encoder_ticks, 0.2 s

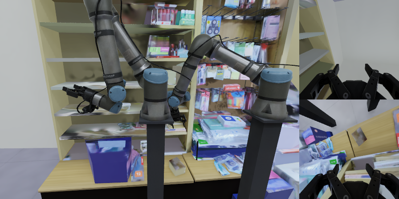R joints -33 -151 -99 -35 80 -110, 445 63 335, -1 -28 -96, 22 94 -28, 88. L joints 12 -124 -154 -59 -67 -7, 137 779 740, 19 93 33, -98 19 3, 87. Camera -716 333 887, 97 -2 -25, -2 -100 0
1673,328,927,1652,2957,802,88,2189,637,294,1373,1288,1968,87

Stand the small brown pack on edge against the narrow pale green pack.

1677,201,1000,1769,2993,622,88,2189,637,294,1373,1288,1968,88
